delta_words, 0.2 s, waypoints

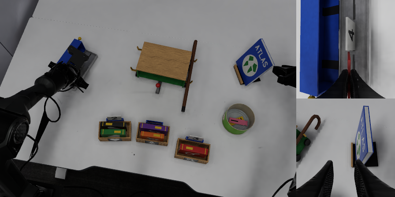R 410 727 400, -36 63 69, 93 27 24, 23. L -281 869 453, -17 87 45, 83 38 -41, 2. Camera 944, 0 92 38, 100 0 0

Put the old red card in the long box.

R right 0 tipaway 0 close 1 L down 9 near 1 tipnear 1 close 2
